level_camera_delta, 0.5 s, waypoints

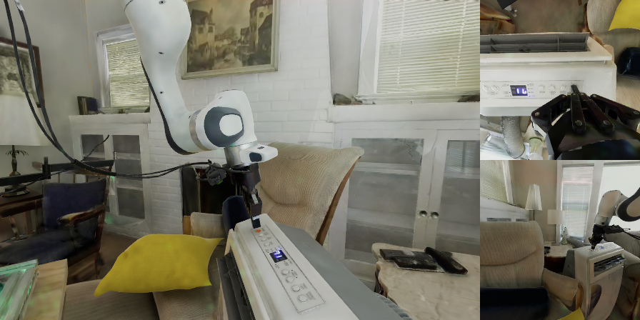R 47 255 613, 21 98 2, -19 2 98, 1. Camera 514, 0 14 99, 100 -1 0

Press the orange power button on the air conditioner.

R506518505502500498499
